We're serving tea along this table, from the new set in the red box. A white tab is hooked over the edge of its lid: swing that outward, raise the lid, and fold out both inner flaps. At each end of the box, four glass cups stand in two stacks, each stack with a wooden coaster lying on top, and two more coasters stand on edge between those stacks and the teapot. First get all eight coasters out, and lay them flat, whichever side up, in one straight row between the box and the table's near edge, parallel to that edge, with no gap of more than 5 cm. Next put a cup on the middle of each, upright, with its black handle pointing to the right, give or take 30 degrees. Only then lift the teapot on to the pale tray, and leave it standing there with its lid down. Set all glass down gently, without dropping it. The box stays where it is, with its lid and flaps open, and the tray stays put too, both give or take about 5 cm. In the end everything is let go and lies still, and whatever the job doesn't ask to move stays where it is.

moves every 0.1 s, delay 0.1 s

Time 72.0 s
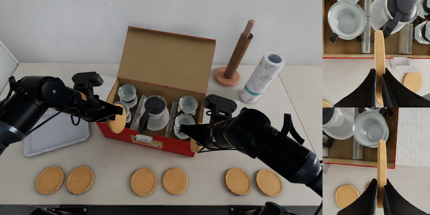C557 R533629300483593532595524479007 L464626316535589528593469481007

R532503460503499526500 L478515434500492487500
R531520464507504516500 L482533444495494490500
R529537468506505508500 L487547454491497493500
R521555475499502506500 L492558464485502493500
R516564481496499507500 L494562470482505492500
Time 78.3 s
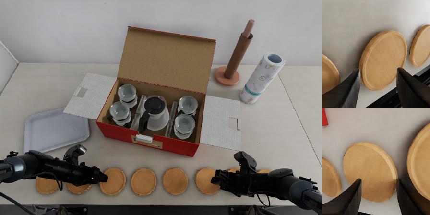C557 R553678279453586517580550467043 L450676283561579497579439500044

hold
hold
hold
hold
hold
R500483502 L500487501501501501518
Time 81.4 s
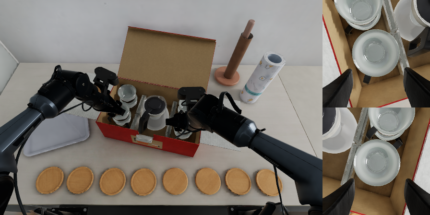C557 R526642321500593537600499501061 L460642338519593531586500449061

hold
R497503500496495498461 L503502499498505502461
R494506501493489497461 L507505499496510504461
R489511502487478494475 L513512498493519508475
R488516502482471492494 L516519495490526511494
R485519502483466495500 L518524494490528511500
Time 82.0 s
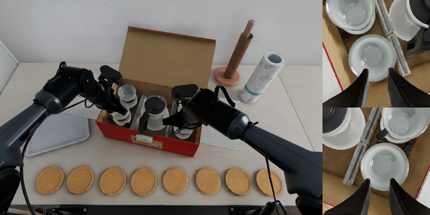C557 R522644323498595530599496517023 L463642339518595527580502439023

R484520501485465499500 L517525494491527510500
R490520498486476499500 L511524494491518507500
R495520497487487497500 L504522495490510506500
R500519495490495496500 L499520495492504504500
R503518494493499497500 L498519495494502503500
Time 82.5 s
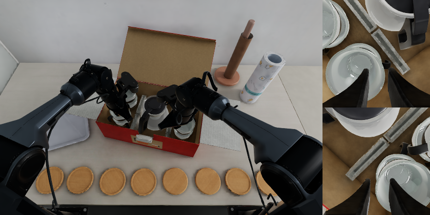C557 R517652325494599512586499550022 L469651338514598513561501420023

R503511495496500499500 L498514495496502502500
R502506496 L498510495497502502500
R502503496 L499508496498502501500
R502503496 L499507496
R502503496 L499507496
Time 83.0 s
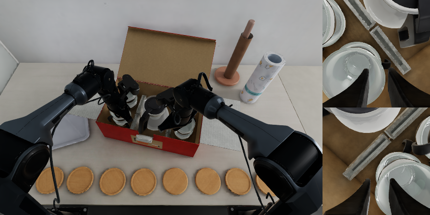C557 R517655325497600508586499551022 L469653338513599510560500420023

R502503496 L499506496
R502502497 L499504497
L500503498
L500502499
hold
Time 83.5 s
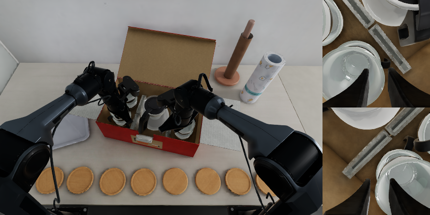C557 R518656324497600506586500551022 L468654337513599509559500419023

hold
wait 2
R500499501500500500495 L500500499499500500495
R500499500500500500495 L500500499499500500495
R500499500500500500492 L500500499499500500492
R500499500500499500492 L500499500500499500492
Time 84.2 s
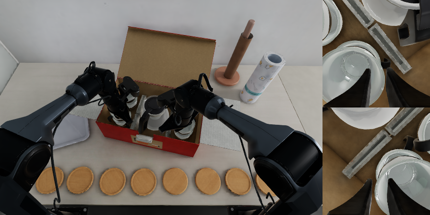C557 R518656324496600506586500551018 L468655337513599508559499419018

R500499500500500500494 L500499500500499500494
R500499500500500500495 L500499500500499500495
R500499500500500500495 L500499500500500500495
R500499500500500500495 L500499500500500500495
R500500500500500500495 L500499500500500500495
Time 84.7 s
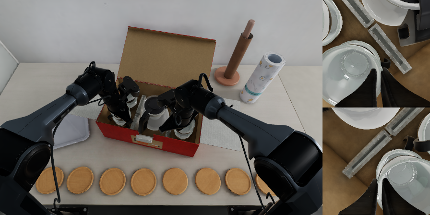C557 R518656324496600506586500551005 L468655337513599508559499419006

R500500500500500500495 L500499501500500500495
R500500500500500500495 L500499500500500500495
R499491500503500502506 L500489501504500498506
R499481501506500504500 L500479501508500496500
R499468501510500507500 L501462502514500494500
R498459502513500509500 L501448503518500491500
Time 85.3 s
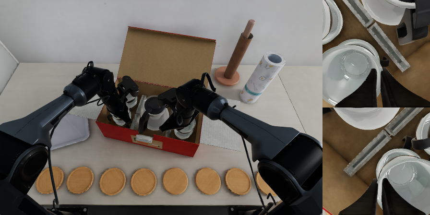C557 R518653323494599509586500551005 L468652336514598511559501419006

R498450503515500511500 L500446502518493490500
R498446503516500512500 L497449498516486490500
R509450494514503512500 L492467490508473491500
R519457485512506510500 L487483484502463491500
R533475472507510507500 L484493480497457492500
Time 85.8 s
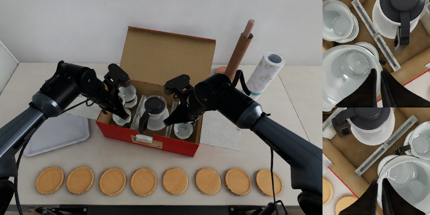C557 R518634323482595527586502551005 L468635334521593529569507428006

R543489463503513505500 L483495479496455491500
R549498459503515505500 L482494479497454491500
R551500459504515504500 L480494476497454490500
R551500460509516505500 L476495476499454489500
R551499461513516506500 L474496476500454488500
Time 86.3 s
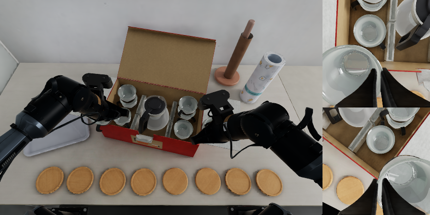C557 R535628306479591536593507537005 L462633325511594533598495482006

R552499461518516507500 L472496476502455488500
R551498462522516508500 L472496476504455488500
R550507465519517506500 L471499476504455489500
R549516467514517505500 L470502475503454489500
R535535478496516500500 L468519473497455492500
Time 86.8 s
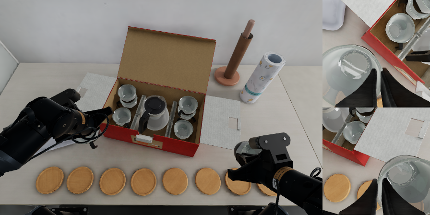C557 R556628287481577561598511517005 L451632314502592538587480545006

R520550487481513495500 L466535470492456495500
R506561495469510494500 L465550468486459498500
R502565499463508494500 L465557467484460500500
R499559502466506495500 L467556470484463501500
R498551503471505496500 L471555472484466500500
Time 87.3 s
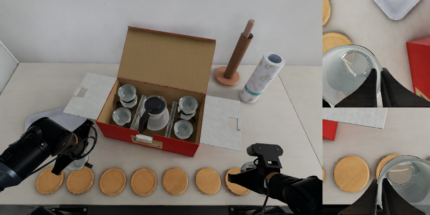C557 R566648280496591540600507493005 L438647301487597523545485588006

R499538504480504497500 L479542480488474499500
R500529503485504498500 L485532486492481499500
R500517502492502499500 L492518493496489499500
R500509501496501499500 L496509498499494499500
R500504500 L499504500
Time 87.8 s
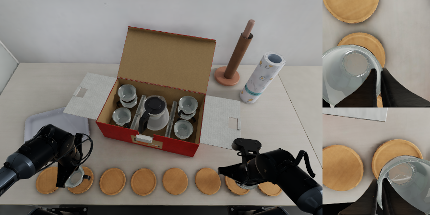C557 R565663281501600510599500486005 L429663292482598500511502599006

R500503500 L499503500
R500502500 L499503500
R500502500 L499503499
L499503499
L499502499
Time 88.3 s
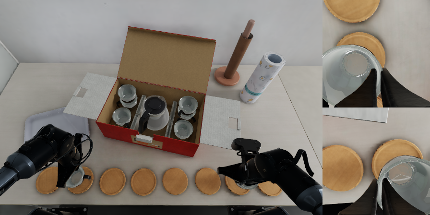C557 R565664281501600509599500486005 L429663292483599500510502600006

hold
hold
hold
R502511500 L500510502
R503521501 L501519503
R502520501 L501519503
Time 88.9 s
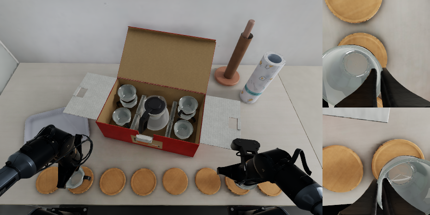C557 R565666281501600509599500486005 L429665292483599499509503600006

R501514502 L501513504
R501509502 L500508503
R501508502 L499507501
R501505501 L498505501
R501502501 L498502501
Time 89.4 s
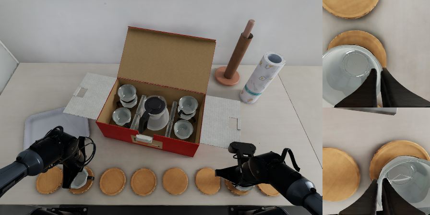C557 R566672281502600508599500486005 L430671293484599499508502600006

L498500501
L498500501
L498500501
L498500501
hold
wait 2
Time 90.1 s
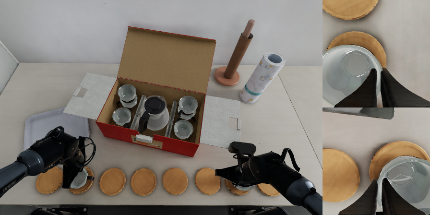C557 R566672282502600509599500486005 L430671293483599500508502600006

hold
hold
R500501500500499500515 L500500500500500501515
R500501500500500500515 L500500500500500500515
R500500499500500500509 L500500500500500500509
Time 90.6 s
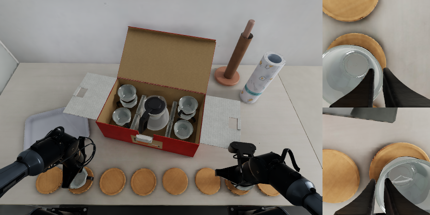C557 R566672282501600510599500487014 L429671293483598500509502600015

R500499498
R500499498
R500500498
R500489498 L501485499502500500500
R500477498 L501470500504500499500
R500463499500500500540 L503454503506505499540
R500453501502500501540 L505445507508510499540
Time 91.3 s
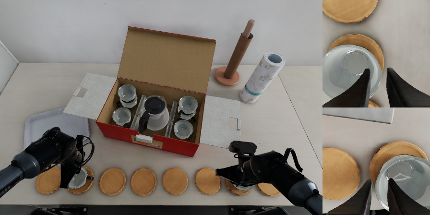C557 R566669282502600509599500487026 L429666294483598503509498600027

R498448505511499502528 L510449515509522499528
R495447508518497503509 L514456521509532499509
R490448515524496504500 L518461527510539500500
R487449522527496504500 L520462531510543500500
R480458534521497503500 L526468542509544501500
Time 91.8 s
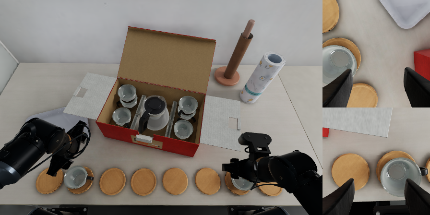C557 R564649285498596528599504490061 L433649302488597520544487589062

R475467543516498502500 L531473551507544501500
R470478552509498501500 L536483561505541502500
R467486555504499501500 L537489566504539503500
R466491556501499500500 L538493568503537504500
R465493556500498500500 L539493568503537504500
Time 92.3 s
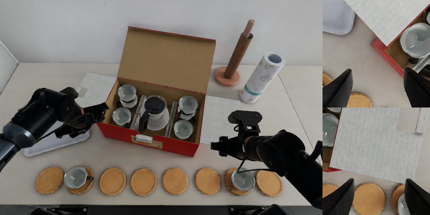C557 R555640302498592540600505494061 L446642323501596528586485548062

R465493555500498500500 L538493565504539505500
R465492555500498500500 L537494562505541506500
R465493555500498500500 L532495550506543507500
R466494554499499499500 L527495540507544507500
R469497549499498499500 L522495530507541506500
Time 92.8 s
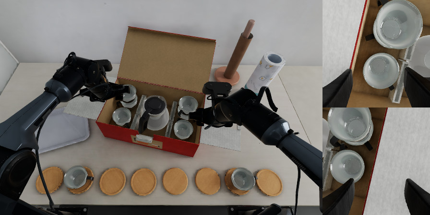C557 R542640326499593536600503496061 L460642350509595530600492494062

R471500545499497498500 L519494526507537505500
R477503534501496498500 L514494519505528504500
R482505525502496498500 L510494514504520503500
R490502513502497498500 L505494507502511501500
R494497508503498499500 L502494503502505499500
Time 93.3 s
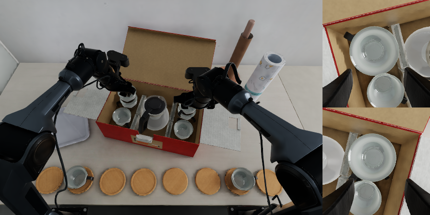C557 R533643341501594534600499499061 L466643359516594530587501451062

R495493505503498500500 L501494501
R495492504503499501500 L501494501
R496493503503499502500 L501494501
R496494503 L501494501
R496494503 L501494501
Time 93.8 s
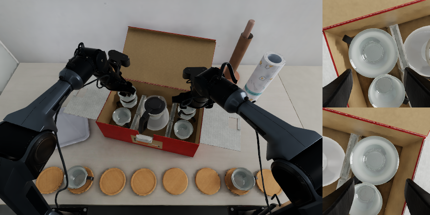C557 R532644342502594534600498500061 L467643359517594530586501449062

R497495502 L501494501
R498496501 L500495501
R499497500 L500495501
R499497500 L500496501
L500498501
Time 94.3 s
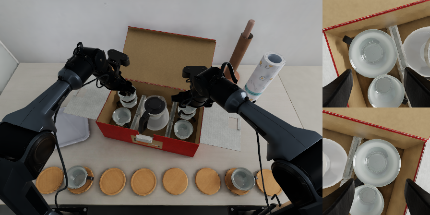C557 R531643343501593536600499501061 L467642359518594530586500449062

hold
hold
hold
R493506506496505500460 L509506503499495500460
R485512513493509500460 L517512507498490501460
R480519518491513501475 L524519510496487502474
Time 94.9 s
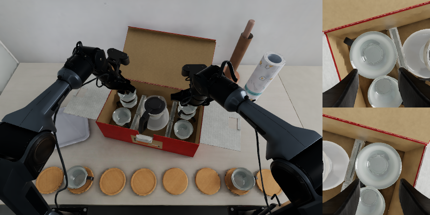C557 R531642344500593537600500501047 L467642359518593531586500450048

R478527517490515501494 L528525510495486503494
R484530511490512500500 L520529506493489504500
R491531505490509498500 L512530502492492505500
R497528500492506498500 L504528499493496504500
R501525497495504498500 L501525497496498503500
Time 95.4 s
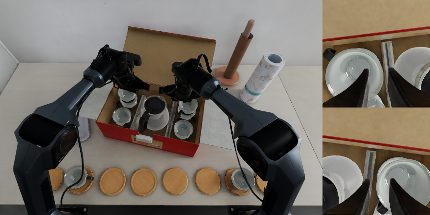C557 R522651352504596528599500486023 L476650364511595528594499465022

R502517496497503499500 L500518497497499502500
R502512496497502499500 L500513498
R502510498 L500509499
R502509498 L500508499
R502508497 L500508499
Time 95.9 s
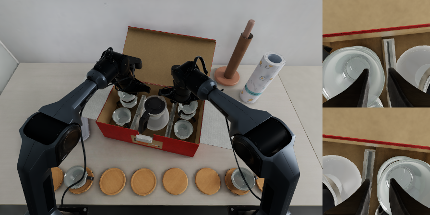C557 R522654352505597526599499485023 L476653363510596526594499466022

R502507497 L500507499
R502506498 L501505499
R502505498 L501503499
R502503498
R501502498
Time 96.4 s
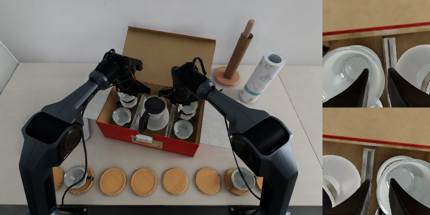C557 R522655351505597525599499484023 L476655363509596525594500466022

R502501498
R502501498
hold
hold
hold
hold
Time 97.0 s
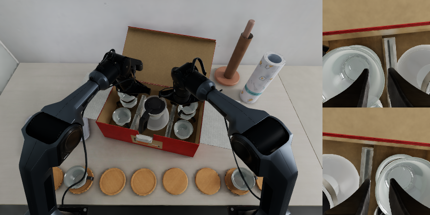C557 R522656351506597524599498484023 L476655363509596525594500466022

hold
R500499501501500500495 L500500500501500500495
R500499501501500500495 L500500500500500500495
R500499501501500500492 L500499500500500500492
R499499501501500500492 L500498500501500500492
R499498501501500500493 L500498500500500500494
R499498501501500500495 L500498500500500500495
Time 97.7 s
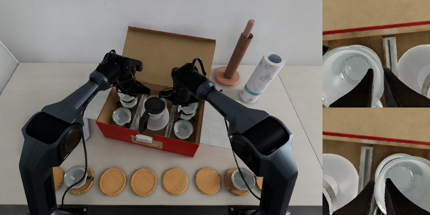C557 R522656351506597523599498483011 L476656363509596525594501466011

R499498501501499500495 L500498500500501500495
R499499501501499500495 L500498500500500500495
R500499501501499500495 L500499500500500500495
R499499501500499500495 L500499500500500500495
R499499501500499500495 L500499500500500500495
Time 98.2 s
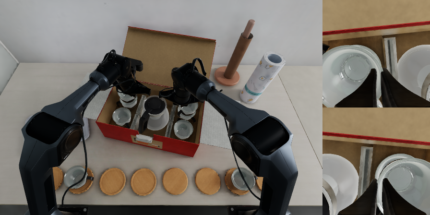C557 R522656351506597523599498483006 L476656363509596525594501466006

R499489499504500502506 L499488499502500499506
R498480497507500504500 L499478497504500498500
R497466495510500506500 L498462493508500497500
R496456495512500506500 L497450490510500496500
R496448492512499507500 L498443487512501495500
R497444490513499507500 L498439486513501495500
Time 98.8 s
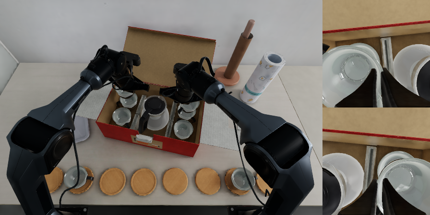C557 R522646348501594533599505484006 L476644361512594533594500466006

R501456476509490504500 L501453470510511497500
R506470465506481501500 L505468455508520499500
R512487451502469496500 L509486439505531502500
R513498442499462494500 L514496431503536502500
R514502438498458493500 L516500427503539502500
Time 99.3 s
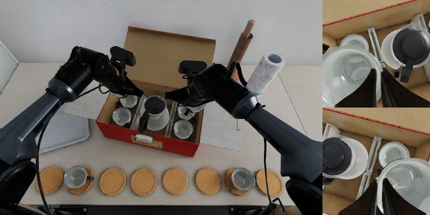C557 R524631334491591540599507507006 L476628344522590538584503446006

R515502437498457492500 L516501426503540502500
R517502438498456493500 L516501426505541501500
R520502437497456493500 L515501425506541500500
R522502436499457495500 L514502424507542498500
R523502436502457497500 L513503424509543496500
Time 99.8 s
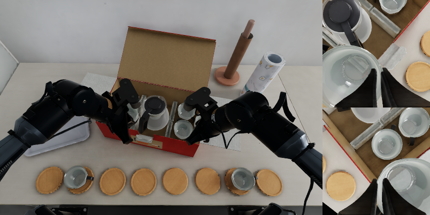C557 R532632308479594528577499563006 L480628312537590524541508409006

R524502437509459499500 L513503423509544494500
R523502439515460500500 L513504424510544493500
R521515447514461497500 L509517437507544497500
R520527456511461494500 L505531449504544502500
R517546469499458490500 L499551471500543510500
